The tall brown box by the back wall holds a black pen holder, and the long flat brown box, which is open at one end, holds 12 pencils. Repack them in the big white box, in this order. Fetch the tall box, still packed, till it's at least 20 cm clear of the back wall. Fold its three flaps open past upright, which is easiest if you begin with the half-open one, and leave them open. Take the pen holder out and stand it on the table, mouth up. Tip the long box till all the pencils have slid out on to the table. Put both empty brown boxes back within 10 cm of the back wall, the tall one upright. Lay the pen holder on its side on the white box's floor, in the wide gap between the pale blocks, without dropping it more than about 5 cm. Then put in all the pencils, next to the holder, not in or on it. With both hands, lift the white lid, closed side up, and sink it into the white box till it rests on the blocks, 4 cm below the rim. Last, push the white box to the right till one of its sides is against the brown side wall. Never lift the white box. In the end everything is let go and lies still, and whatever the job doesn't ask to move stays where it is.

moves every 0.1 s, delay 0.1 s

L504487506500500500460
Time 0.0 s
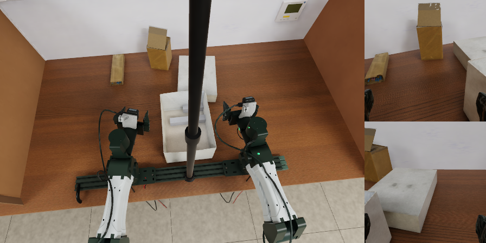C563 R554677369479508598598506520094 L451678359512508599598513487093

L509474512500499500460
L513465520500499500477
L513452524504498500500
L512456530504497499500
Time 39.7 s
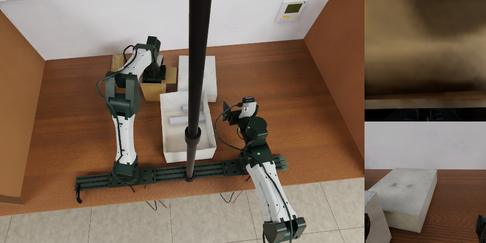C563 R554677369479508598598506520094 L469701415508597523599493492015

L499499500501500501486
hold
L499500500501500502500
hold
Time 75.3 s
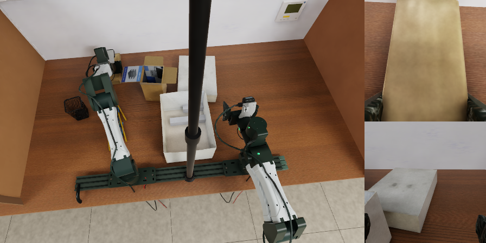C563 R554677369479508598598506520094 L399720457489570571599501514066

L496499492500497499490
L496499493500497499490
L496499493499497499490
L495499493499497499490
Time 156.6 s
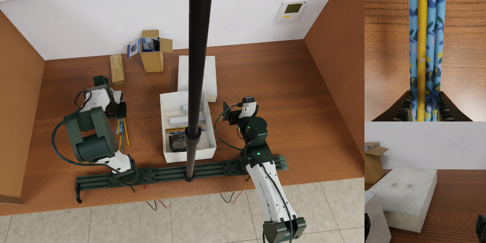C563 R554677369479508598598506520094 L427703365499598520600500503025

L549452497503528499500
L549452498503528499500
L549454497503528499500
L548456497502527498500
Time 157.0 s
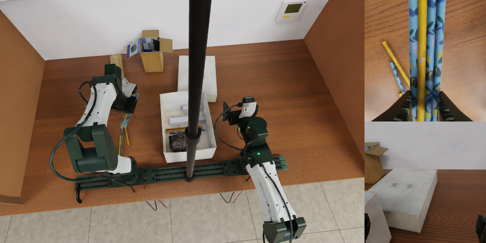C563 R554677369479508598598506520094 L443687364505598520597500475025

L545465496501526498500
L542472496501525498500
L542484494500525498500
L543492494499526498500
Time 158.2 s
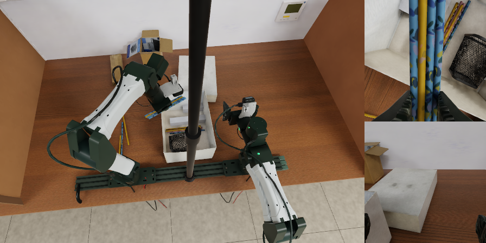C563 R554677369479508598598506520094 L484673357523596513549500413025

L548509493501528496500
L548510493501528495500
L537520494500523496500
L527531496499518497500
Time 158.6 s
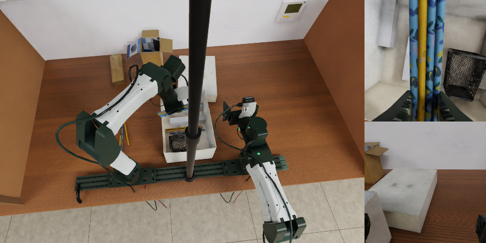C563 R554677369479508598598506520094 L498674356529595509524501403025

L513543496497511500500
L503556491494507503500
L498561490493505506500
L497560490494504507500
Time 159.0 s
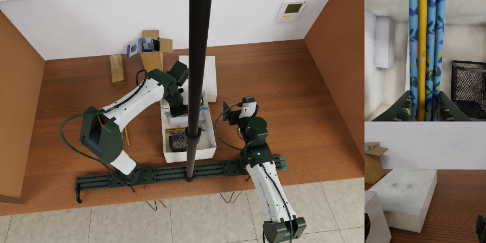C563 R554677369479508598598506520094 L502683357533594509515504401025

L498559491494504509500
L497560491495503510500
L496558492495503510500
L494552491495502509500
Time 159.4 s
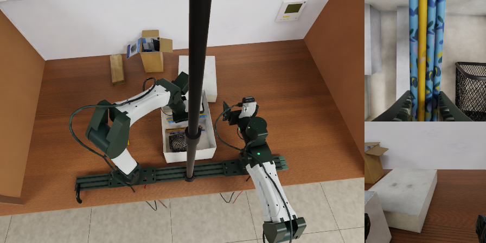C563 R554677369479508598598506520094 L503697357528596507513503401025

L494545491496501507500
L494534491496501506500
L494532490495501505500
L494531491496501504500
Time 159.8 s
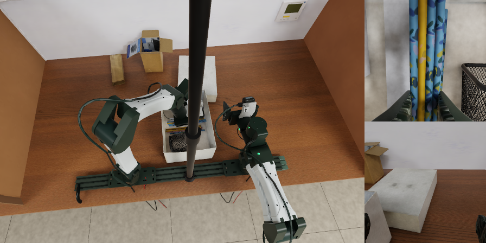C563 R554677369479508598598506520094 L503706357524597506512503401025

L494532490495501504500
L493530489495501505500
L494528490495501505500
L494528490496501504500
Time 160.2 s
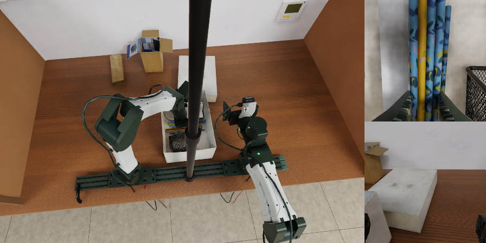C563 R554677369479508598598506520094 L503710357524597506512503401025

L493528489496501504500
L492528488495501504500
L493525488495501504500
L493522489495501504500
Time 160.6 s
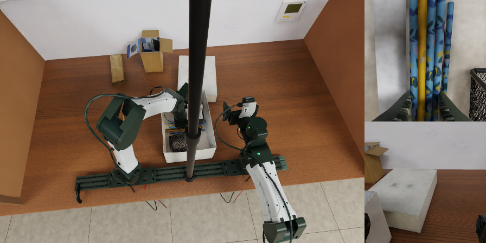C563 R554677369479508598598506520094 L503713357523597506512503401025

L494519489495501504500
L494518489496501504500
L494518489496501504500
L494518490496501503500
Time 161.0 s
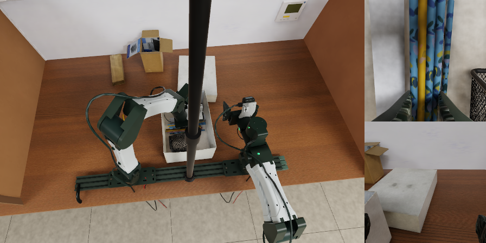C563 R554677369479508598598506520094 L503714357523597506512503401025

L494515491496500503500
L496509494
L499503498
hold
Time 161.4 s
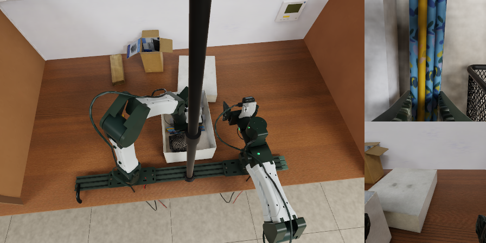C563 R554677369479508598598506520094 L502717355520598502511500401025

hold
L500501499500500500514
L500500499500500500507
hold
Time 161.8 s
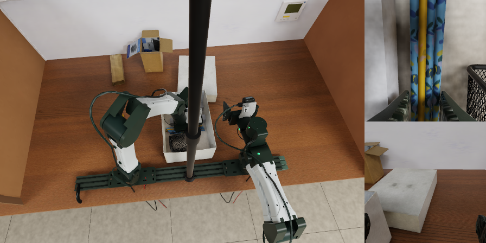C563 R554677369479508598598506520094 L502718355520598502511500401032

hold
hold
hold
hold
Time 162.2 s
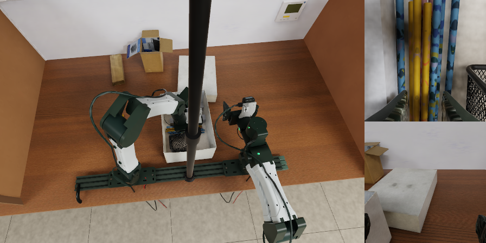C563 R554677369479508598598506520094 L502718354520598502511500401032

L500481500
L499462500
L502443504
L510427514507500494500
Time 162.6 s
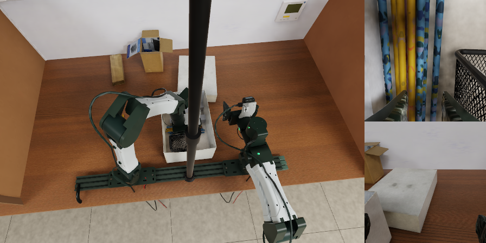C563 R554677369479508598598506520094 L499715351515599496512494401032

L500425519508495492500
L486430519506490493500
L472438520505484494500
L467443522504481494500
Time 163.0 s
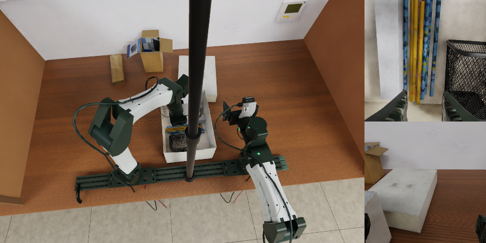C563 R554677369479508598598506520094 L496696353517599499516496401032

L466452520503480494500
L468458519503481494500
L468466518502480495500
L467471517502479495500
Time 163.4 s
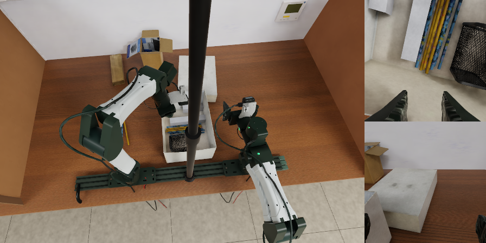C563 R554677369479508598598506520094 L484685357518598501537495407032

L465480517501477496500
L464486517501476497500
L464493517500476498500
L464499516500475499500
